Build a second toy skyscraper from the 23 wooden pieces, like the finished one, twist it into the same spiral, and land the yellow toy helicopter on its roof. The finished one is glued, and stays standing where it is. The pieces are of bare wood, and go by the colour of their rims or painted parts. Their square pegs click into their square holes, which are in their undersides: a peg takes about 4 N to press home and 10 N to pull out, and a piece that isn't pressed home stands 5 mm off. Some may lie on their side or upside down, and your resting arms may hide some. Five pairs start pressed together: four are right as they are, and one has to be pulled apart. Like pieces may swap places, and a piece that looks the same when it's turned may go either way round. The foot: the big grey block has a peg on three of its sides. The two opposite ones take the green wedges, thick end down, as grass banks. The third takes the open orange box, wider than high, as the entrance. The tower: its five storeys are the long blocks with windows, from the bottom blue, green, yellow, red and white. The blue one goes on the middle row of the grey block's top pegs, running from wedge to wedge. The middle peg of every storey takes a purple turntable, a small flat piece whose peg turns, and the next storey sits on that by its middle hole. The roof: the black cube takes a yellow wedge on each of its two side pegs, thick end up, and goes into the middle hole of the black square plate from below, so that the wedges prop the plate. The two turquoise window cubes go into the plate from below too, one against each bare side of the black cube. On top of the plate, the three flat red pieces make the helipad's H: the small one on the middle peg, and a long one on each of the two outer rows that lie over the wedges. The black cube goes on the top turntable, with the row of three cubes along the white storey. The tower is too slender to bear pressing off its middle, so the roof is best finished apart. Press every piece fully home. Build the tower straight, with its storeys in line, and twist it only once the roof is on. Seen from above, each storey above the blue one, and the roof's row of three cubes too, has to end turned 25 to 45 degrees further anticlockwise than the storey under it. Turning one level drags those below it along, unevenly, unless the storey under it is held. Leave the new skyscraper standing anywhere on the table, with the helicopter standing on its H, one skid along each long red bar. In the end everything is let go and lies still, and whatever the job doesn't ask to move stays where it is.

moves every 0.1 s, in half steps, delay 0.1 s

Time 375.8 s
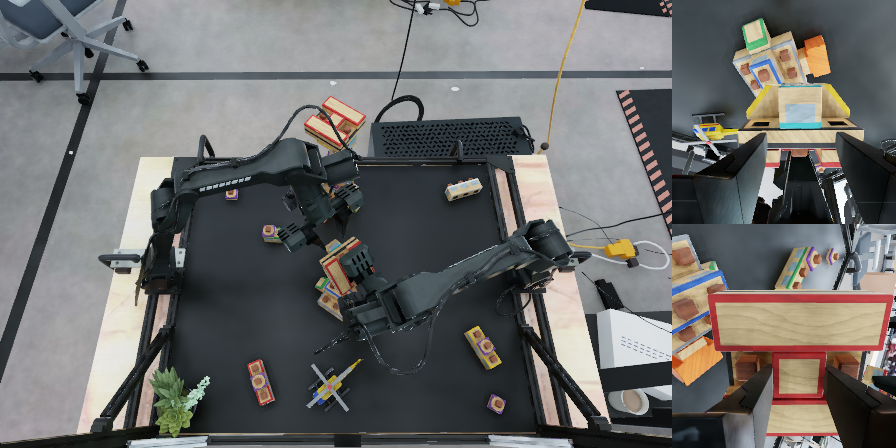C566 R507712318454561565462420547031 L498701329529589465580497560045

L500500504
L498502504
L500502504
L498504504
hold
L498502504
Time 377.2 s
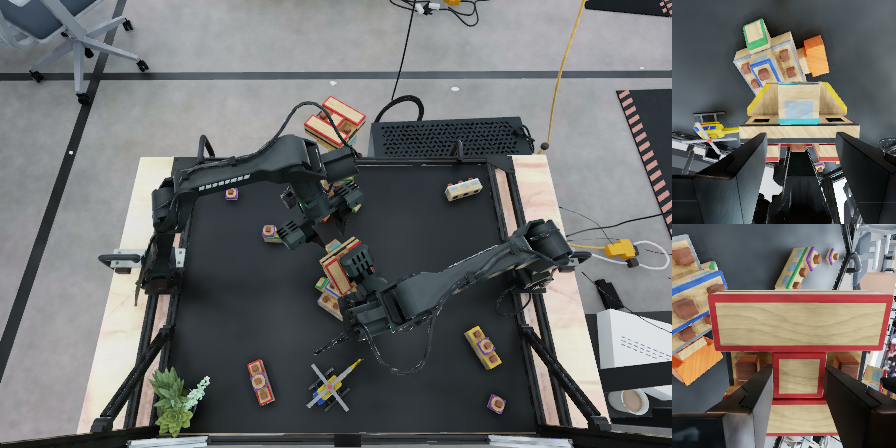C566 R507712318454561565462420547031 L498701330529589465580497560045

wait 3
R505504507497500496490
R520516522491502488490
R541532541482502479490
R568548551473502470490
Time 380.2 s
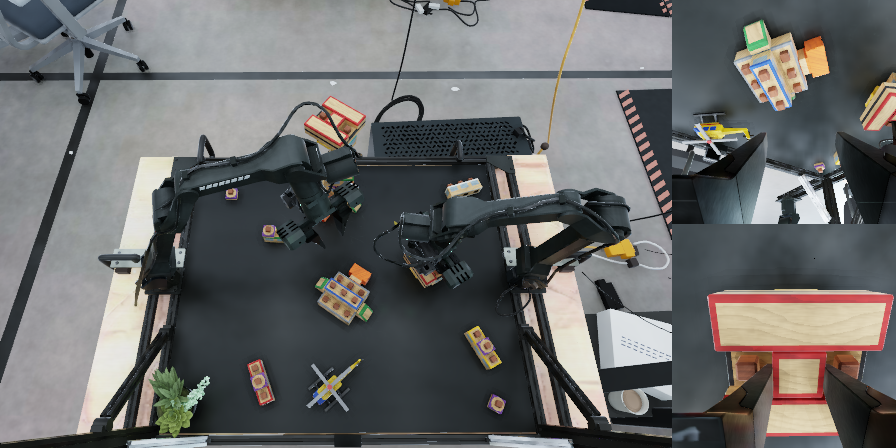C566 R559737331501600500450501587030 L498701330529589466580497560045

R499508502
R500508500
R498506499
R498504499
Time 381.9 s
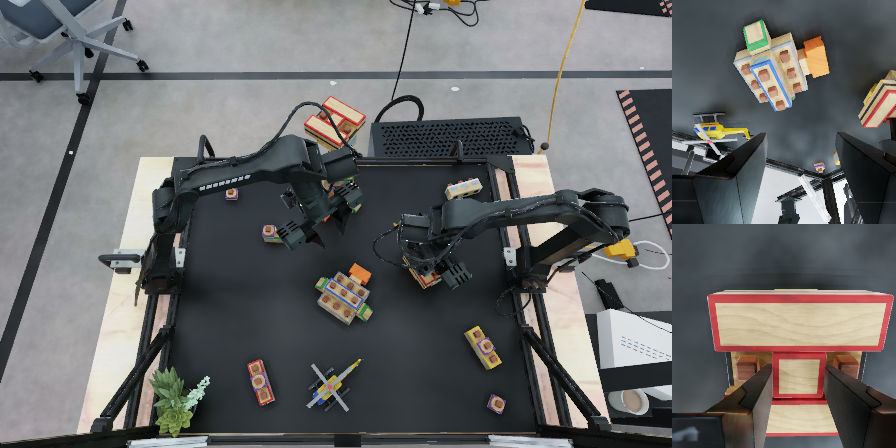C566 R559739331500600499450500587039 L498701330529589466580497560045

hold
hold
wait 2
R500484500
R500470500
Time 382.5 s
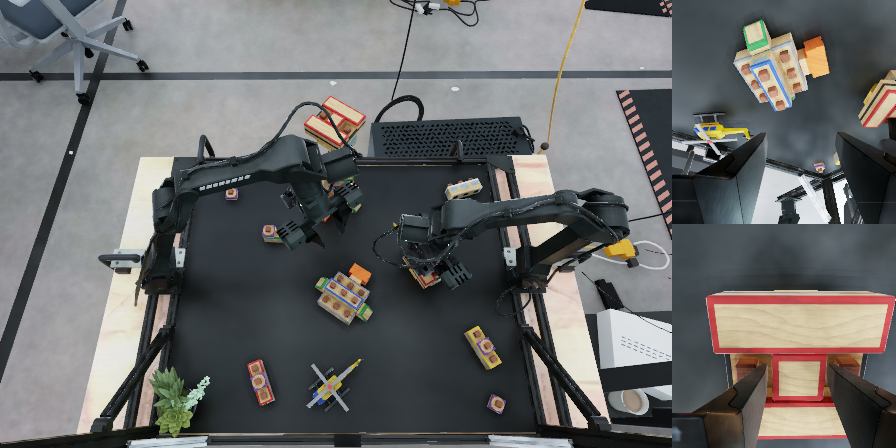C566 R558738331500600500450500587038 L498701330529589466580497560045

R498442499
R500422500
R500446500
R500482500
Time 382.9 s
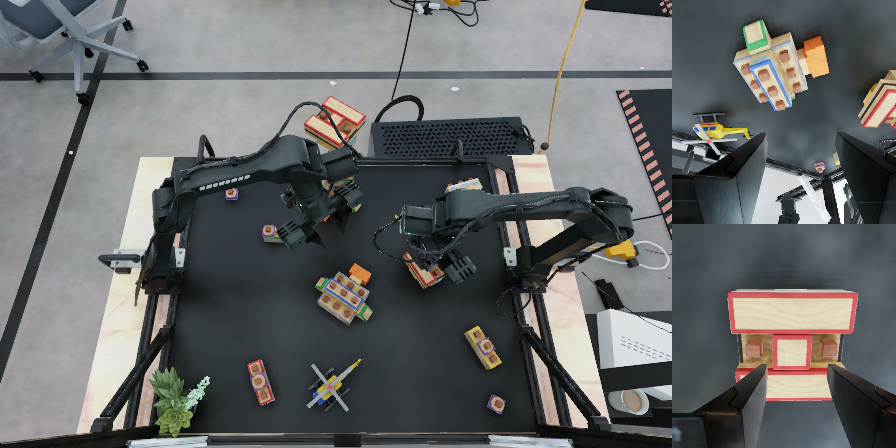C566 R559727331501600499450501587038 L498701330529589466580497560045

hold
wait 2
L496502500501498503500
L486510504501488507500
L477520505502476513500
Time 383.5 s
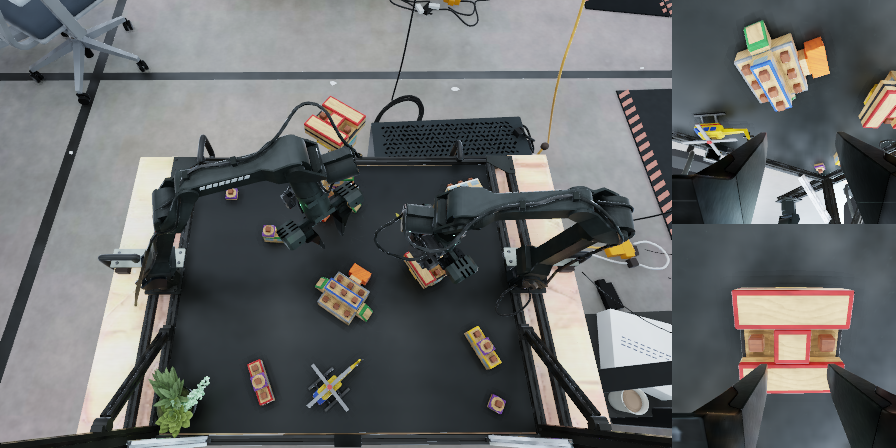C566 R558727331500600500450500587038 L496702330528590466578499562045

L465526510502464517500
L455536516505456521500
L446540516506450522500
L439544519507446520500
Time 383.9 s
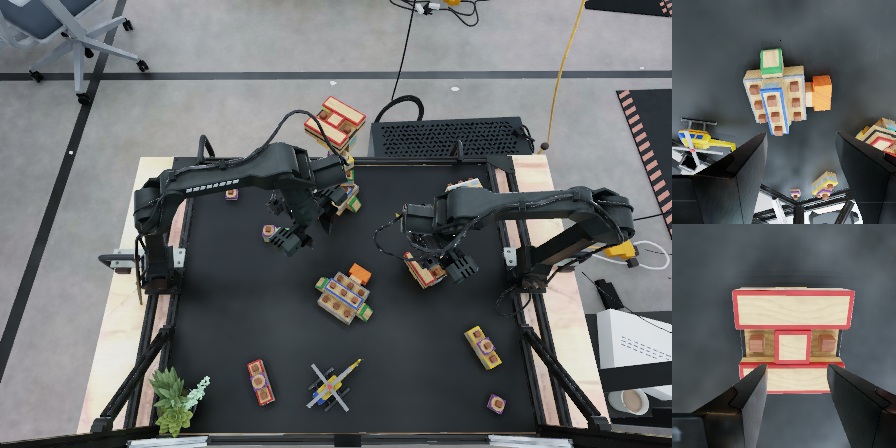C566 R558727331500600499450501587038 L488708332524594477557505582045

L436546517508444518500
L433546518510444515500
L436544517509448512500
L446538516509458509500
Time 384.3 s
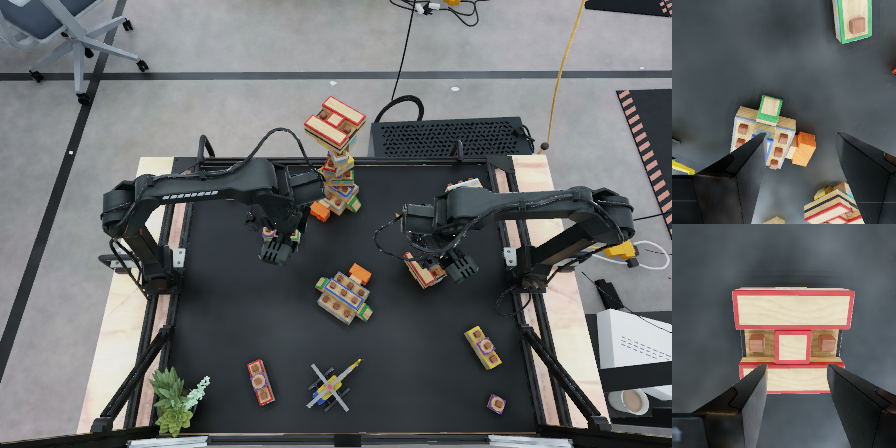C566 R558727331500600499450501587038 L475717336519598493522503598045

L458528511505468507500
L474518506503480504500
L489506503502492501500
L497502501
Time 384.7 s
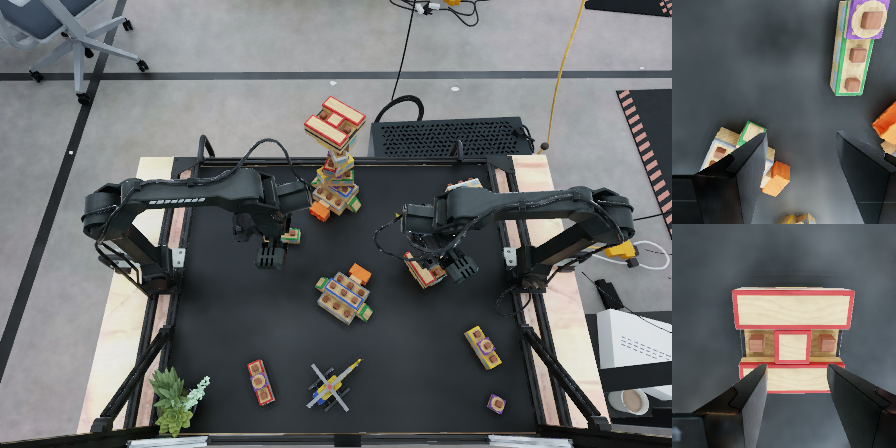C566 R558727331500600500450500587038 L469720337516599498506501600045

hold
hold
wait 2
L495520522
L481560569
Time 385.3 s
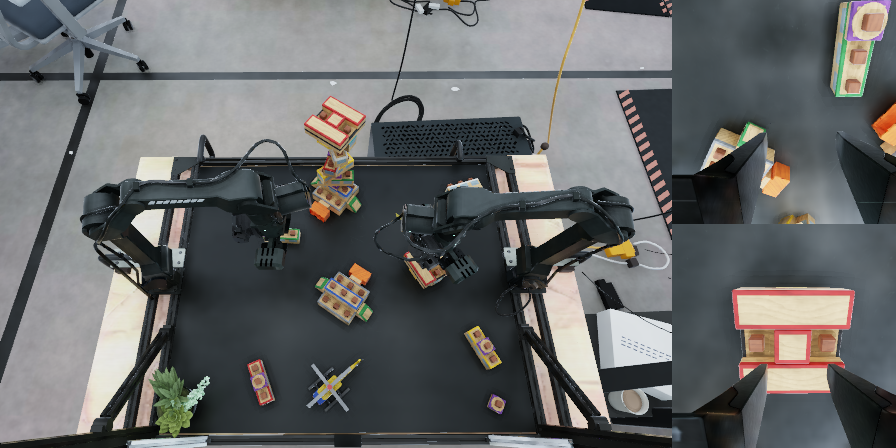C566 R558727331500600500450500587038 L468721338517599499506500600045

L458594602
L456582585
L476538539
L497508505
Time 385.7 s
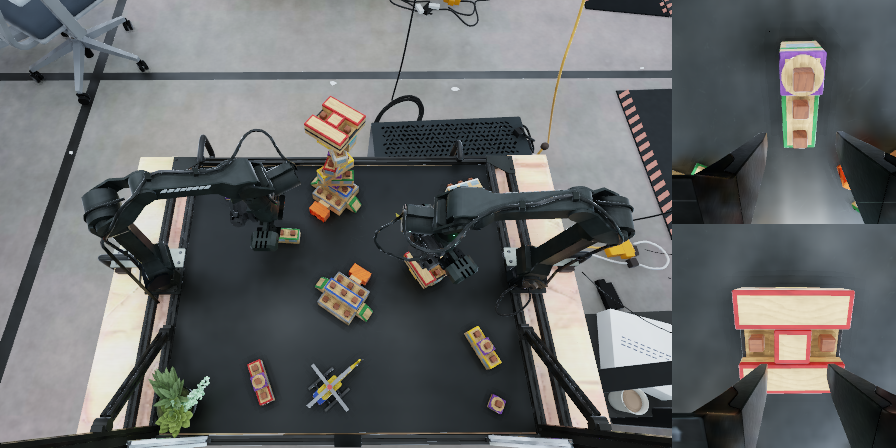C566 R558727331500600500450500587038 L462735354517598499507500600045

hold
hold
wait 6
L502512501
L504522502
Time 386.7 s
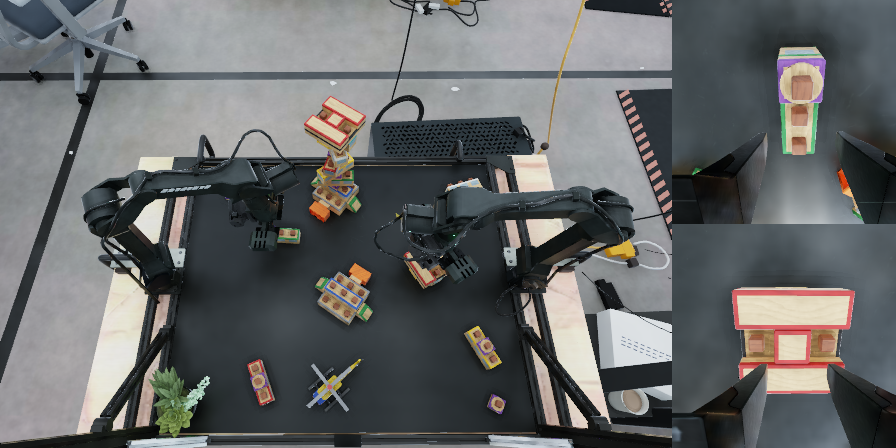C566 R558727331500600500450500587038 L462736353517599498507501600045

L502530501
L503530499
L500530500
L503528499
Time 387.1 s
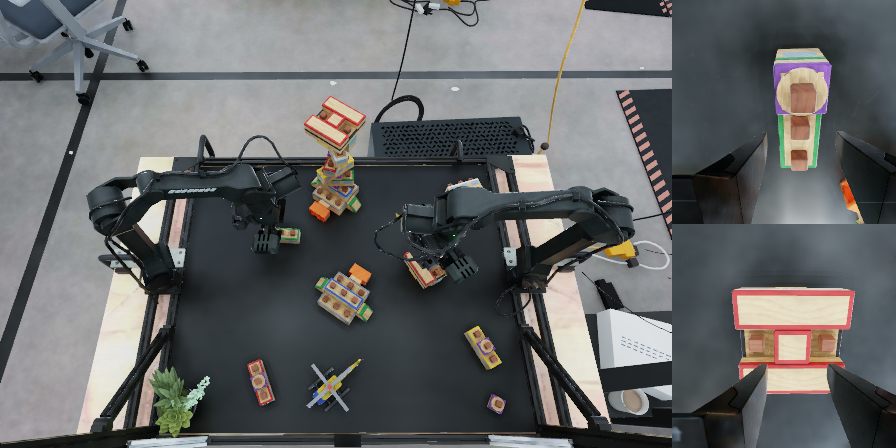C566 R558727331500600500450500587038 L462743353517599498507501600045

L501530498
L501522498
L500518500
L501516498
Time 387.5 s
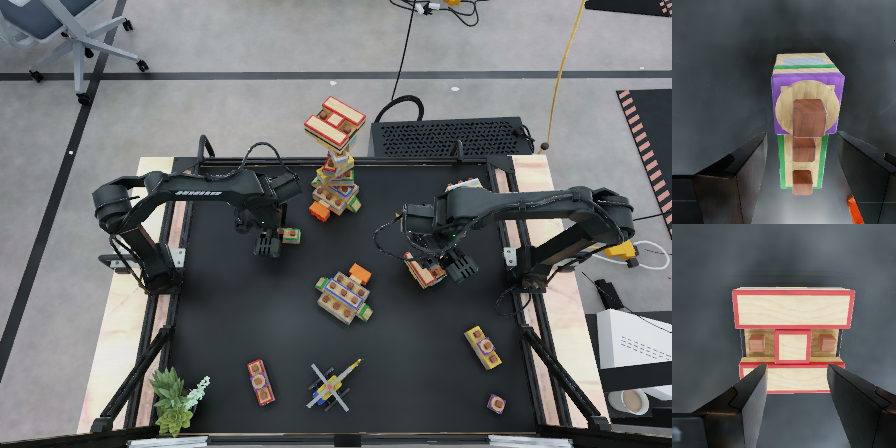C566 R558727331500600500450501587038 L463747353517599498507501600045

L500512500
L498510499
L500502500502500501460
L498502499502500501460
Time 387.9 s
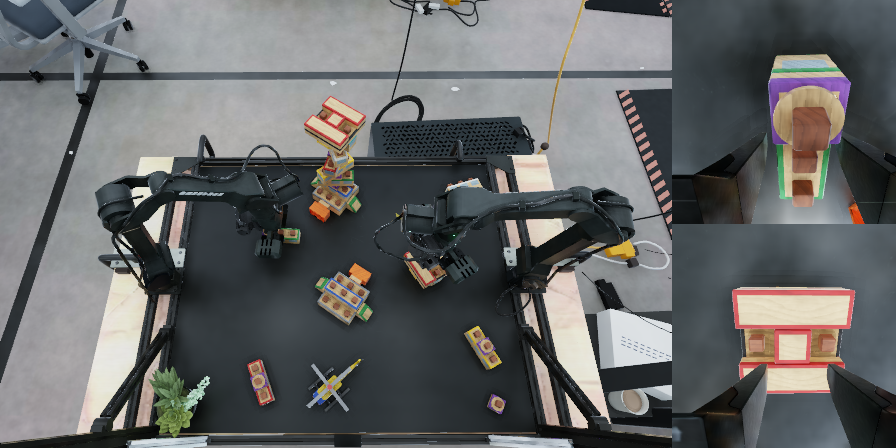C566 R558727331500600500450501587038 L463748353517599498507501600032

L500500500500500500468
L498502499499500502470
L498502499499500502470
L497502501502500501470
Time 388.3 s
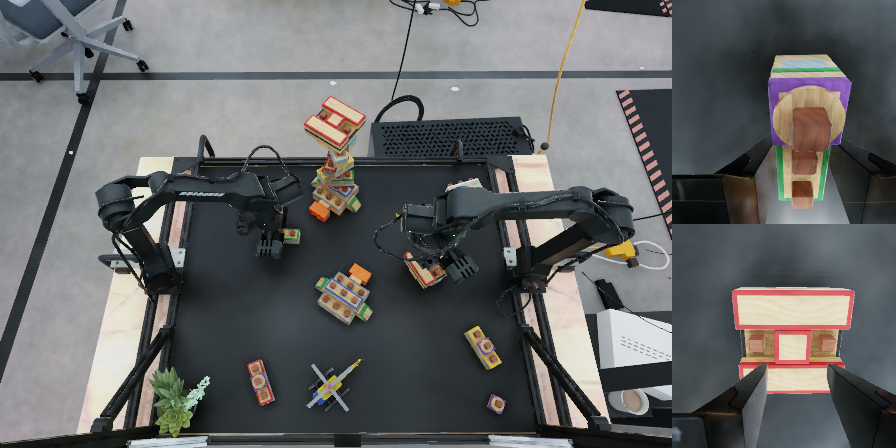C566 R558727331500600500450500587038 L463748353517599498507501600031

L500488500
L501476498
L500480500
L502480501
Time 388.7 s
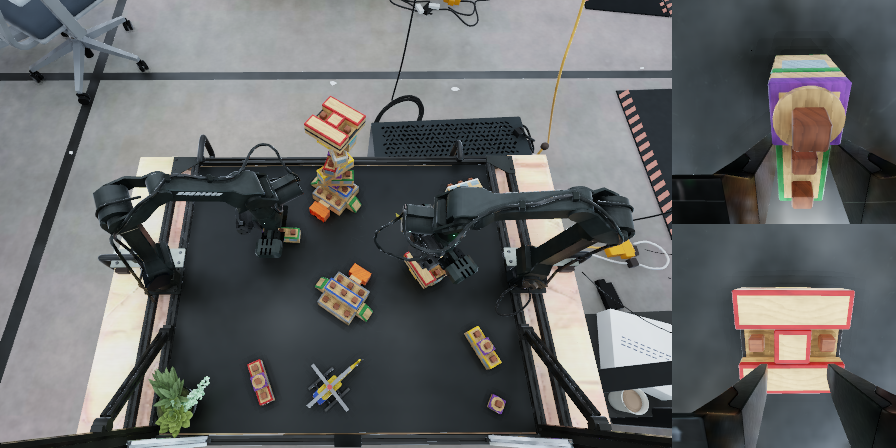C566 R558727331500600500450500587038 L463745353516599499507500600031

L499476502
L499468502
L497468501
L500470500
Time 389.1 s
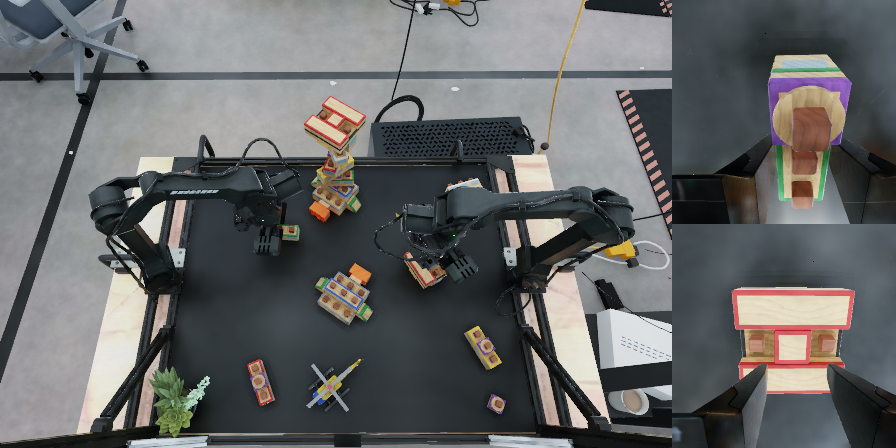C566 R558727331500600500450500587038 L463740353517599499507500600031

L503482499
L500494500
hold
hold
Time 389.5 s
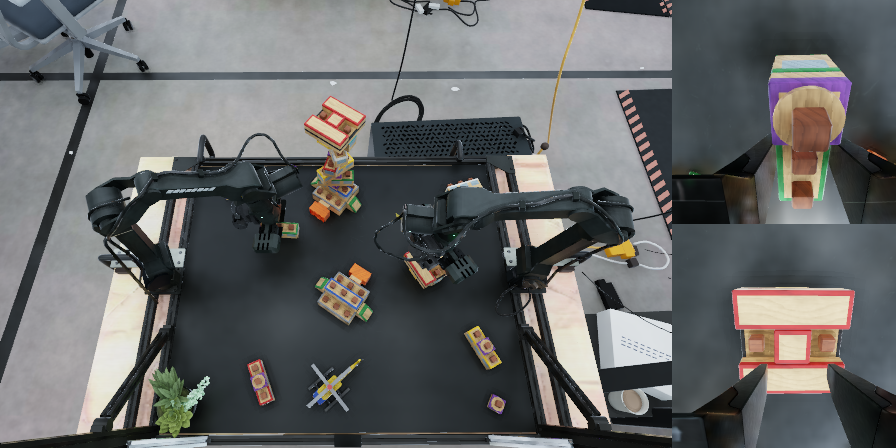C566 R558727331500600500450500587038 L463738353517599499507500600031

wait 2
L500498496500506500490
L495498484503520504490
L491496470504540509490
L489492462506558510490
L486488458506566510490
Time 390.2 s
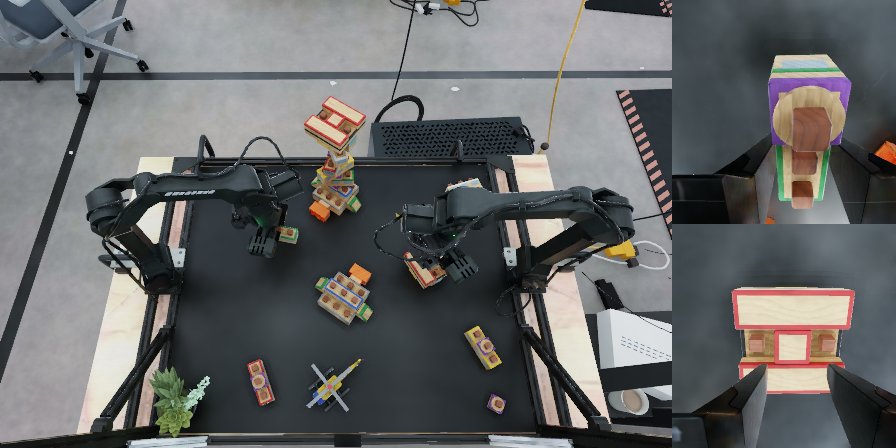C566 R558727331500600500450500587038 L462737348512599497531499595031

L485486456507568508490
L484488462507562508490
L485492469502550508490
L493492480502532505490
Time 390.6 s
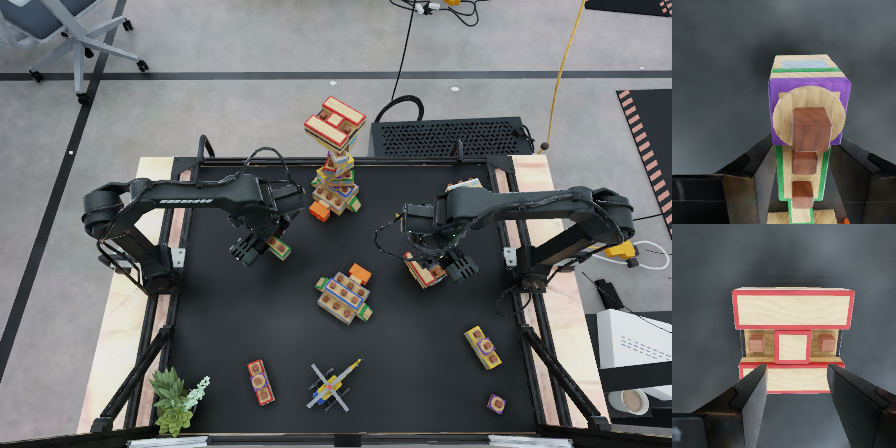C566 R558727331500600500450500587038 L458735340504600496570500572031

L498494492502512501490
hold
hold
hold
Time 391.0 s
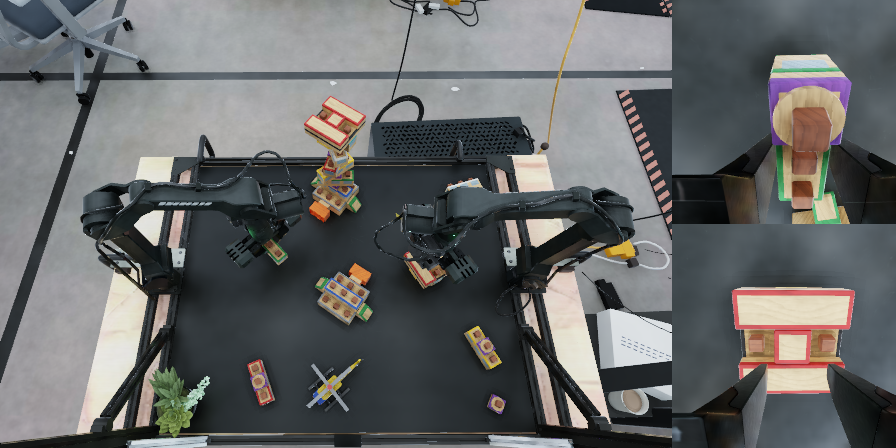C566 R558727331500600500450500587038 L458734339504600497572499570031

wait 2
L500502500500502500490
L500502500500506500490
L501502498499512502490
L500502496501520503490
L501504494501524503490
L501504494502530501490
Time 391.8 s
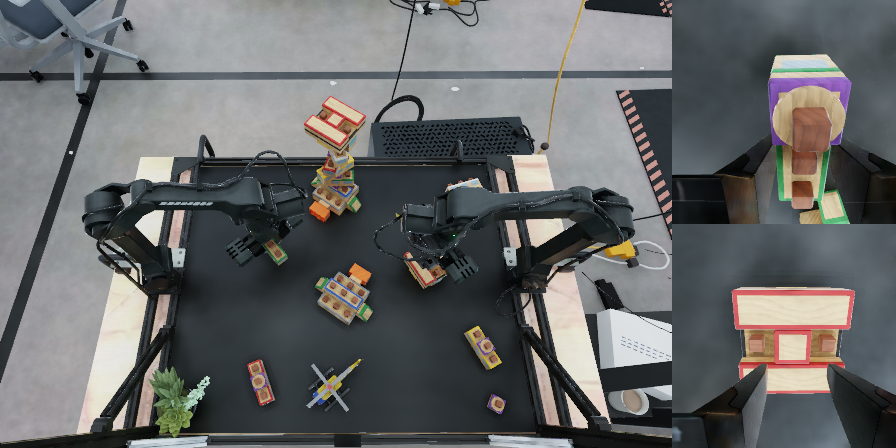C566 R558727331500600500450500587038 L458735339503600496579500561031

L501506494501536503490
L501506494503540504490
L500508491503544504490
L501506489501548503490
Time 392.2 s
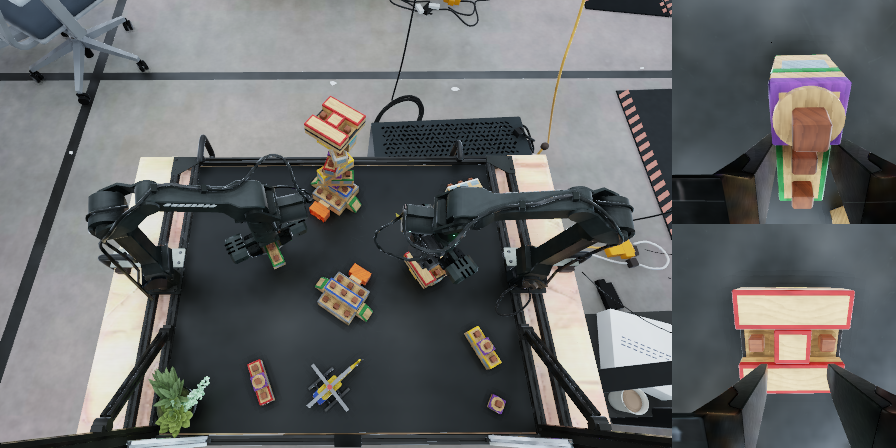C566 R558727331500600500450500587038 L459736337501600497593500538031

L500508491500550504490
L501508489500554504490
L501508489501556503490
L501508489501558503490
